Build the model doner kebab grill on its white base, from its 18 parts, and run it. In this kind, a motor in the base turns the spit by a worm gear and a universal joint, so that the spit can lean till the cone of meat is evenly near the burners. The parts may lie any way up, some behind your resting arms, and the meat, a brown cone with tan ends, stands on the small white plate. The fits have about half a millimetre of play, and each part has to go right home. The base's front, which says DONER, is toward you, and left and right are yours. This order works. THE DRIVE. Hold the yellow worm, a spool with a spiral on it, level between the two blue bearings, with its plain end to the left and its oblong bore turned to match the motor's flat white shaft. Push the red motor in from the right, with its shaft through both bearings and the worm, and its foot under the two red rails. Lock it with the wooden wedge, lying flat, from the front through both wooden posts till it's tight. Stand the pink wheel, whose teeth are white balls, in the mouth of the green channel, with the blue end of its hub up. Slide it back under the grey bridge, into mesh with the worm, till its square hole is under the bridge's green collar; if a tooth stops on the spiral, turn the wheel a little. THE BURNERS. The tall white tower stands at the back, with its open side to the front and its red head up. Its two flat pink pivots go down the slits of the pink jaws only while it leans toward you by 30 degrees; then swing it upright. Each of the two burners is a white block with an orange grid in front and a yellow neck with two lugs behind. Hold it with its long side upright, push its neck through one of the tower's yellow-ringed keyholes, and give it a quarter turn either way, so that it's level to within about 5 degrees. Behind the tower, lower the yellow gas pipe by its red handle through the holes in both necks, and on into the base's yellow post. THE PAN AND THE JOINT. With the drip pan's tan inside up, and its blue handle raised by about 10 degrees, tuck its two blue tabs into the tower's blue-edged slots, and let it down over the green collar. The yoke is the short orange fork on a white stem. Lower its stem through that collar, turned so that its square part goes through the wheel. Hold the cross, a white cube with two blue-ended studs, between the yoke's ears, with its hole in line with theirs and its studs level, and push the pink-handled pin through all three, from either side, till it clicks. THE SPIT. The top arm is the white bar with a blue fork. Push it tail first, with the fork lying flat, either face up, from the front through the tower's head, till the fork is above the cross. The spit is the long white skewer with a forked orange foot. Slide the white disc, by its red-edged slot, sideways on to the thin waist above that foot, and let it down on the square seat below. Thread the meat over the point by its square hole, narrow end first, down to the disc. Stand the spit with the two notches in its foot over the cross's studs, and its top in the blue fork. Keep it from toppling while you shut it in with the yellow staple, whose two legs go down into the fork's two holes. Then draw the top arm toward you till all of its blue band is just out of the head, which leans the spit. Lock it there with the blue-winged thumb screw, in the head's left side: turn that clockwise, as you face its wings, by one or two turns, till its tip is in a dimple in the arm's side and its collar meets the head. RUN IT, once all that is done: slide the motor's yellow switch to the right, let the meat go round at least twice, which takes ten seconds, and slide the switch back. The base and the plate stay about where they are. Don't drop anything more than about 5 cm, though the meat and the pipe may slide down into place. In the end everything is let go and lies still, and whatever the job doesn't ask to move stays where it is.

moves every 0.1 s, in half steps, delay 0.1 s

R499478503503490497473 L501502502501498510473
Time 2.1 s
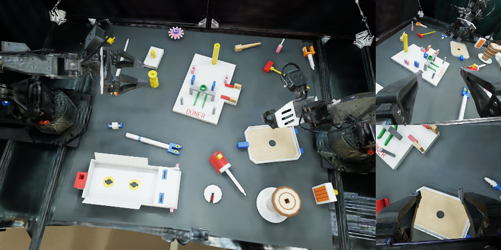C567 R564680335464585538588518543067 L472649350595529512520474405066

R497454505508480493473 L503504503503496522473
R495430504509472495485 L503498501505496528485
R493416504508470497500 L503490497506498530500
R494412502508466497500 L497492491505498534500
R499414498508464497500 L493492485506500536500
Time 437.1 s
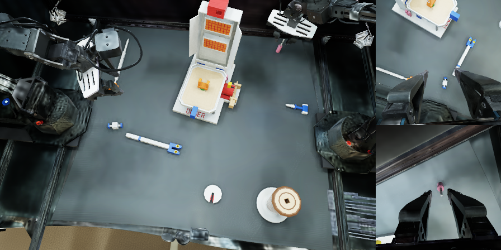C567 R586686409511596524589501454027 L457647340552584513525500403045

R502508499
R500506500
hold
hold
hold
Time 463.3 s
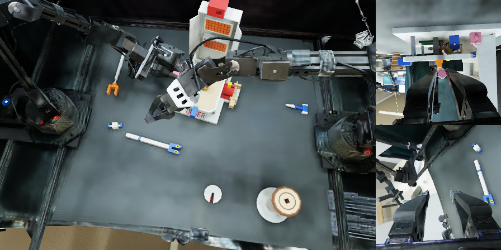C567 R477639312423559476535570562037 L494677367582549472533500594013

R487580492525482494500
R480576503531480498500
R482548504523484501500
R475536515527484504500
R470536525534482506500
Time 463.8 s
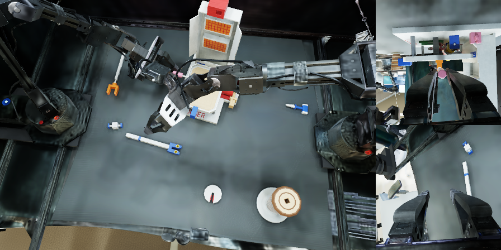C567 R474657313429567479529556578037 L494677367582549472533500594013

R465542533538480506500
R463546542540480506500
R464544544538480506500
R466544549538482506500
R465544547538480506500
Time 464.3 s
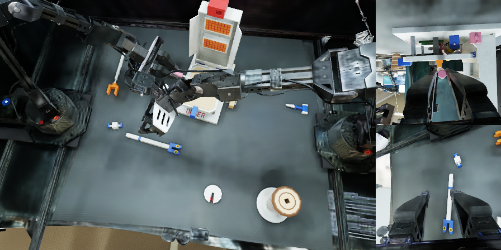C567 R466670320430570486513531594037 L494677367582549472533500594013

R467542547537482504500
R479522530524488502500
R482516527520488504500
R482512527521488506500
R483516525520488504500
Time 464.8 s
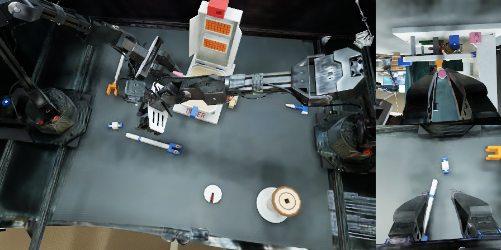C567 R461681328431572493501510600037 L494677367582549472533500594013

R487502519514494504500
R486496509508496504500
R483492506506498504500
R482494504
R484492501
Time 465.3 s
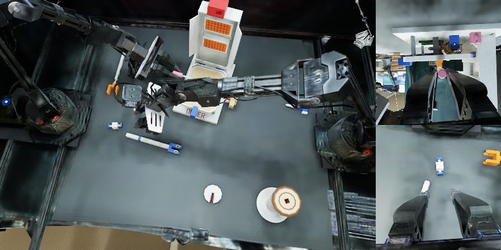C567 R458686331431572496496502600037 L494677367582549472533500594013

R487492500
R488488502501500504500
R489488497
R489488497
R489486499
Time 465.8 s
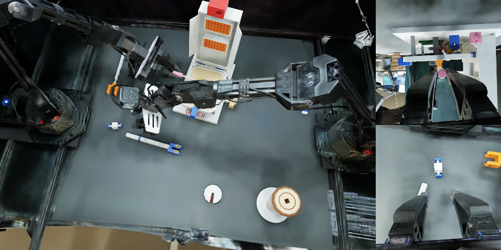C567 R456689332431572497495500600037 L494677367582549472533500594013

R492484496
R497480497
R498478494
R497478497
R496478495
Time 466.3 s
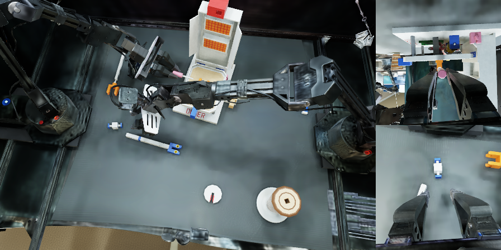C567 R455690332431572497496500600037 L494677367582549472533500594013

R497478497
R497480497
R498480494
R497482497
R498486501
hold
R501496502
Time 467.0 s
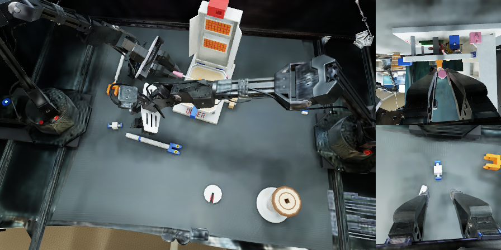C567 R455688332430571497496500600037 L494677367582549472533500594013

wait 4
R500504500
hold
R500504500
hold
R502504499
hold
hold
hold
R485518499502498499500
R474530498
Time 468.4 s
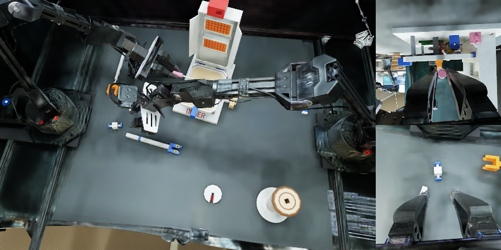C567 R455686332430571497496500600037 L494677367582549472533500594013

R470546498
R481546494
R484542491
R482538491
R483542493
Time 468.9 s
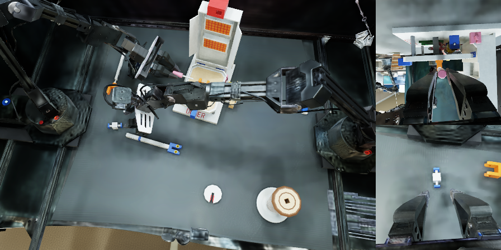C567 R450690333429570497495499600037 L494677367582549472533500594013

R485538492
R489534491
R491530492
R493532492
R493528492
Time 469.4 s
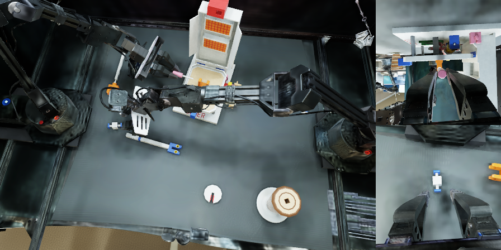C567 R447693332429570497495499600037 L494677367582549472533500594013

R493530492
R493530492
R496528493
R499524492
R500524494
